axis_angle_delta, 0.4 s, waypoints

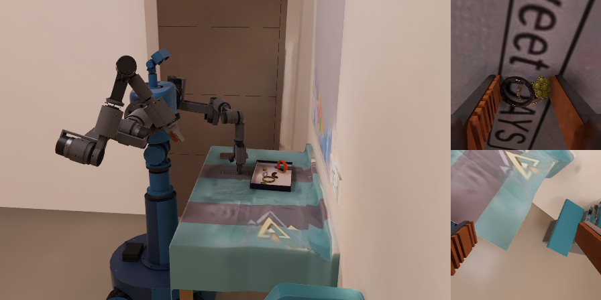R 217 -487 382, 57 0 -82, 48 -81 33, 68. L 393 118 13, 0 1 -100, -24 97 1, 32. Camera 517 -1776 818, -10 93 -34, 99 10 0

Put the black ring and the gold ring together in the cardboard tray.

right position: 0.0 0.0 0.0
left position: 0.0 -0.1 0.9; gripper: 2.8
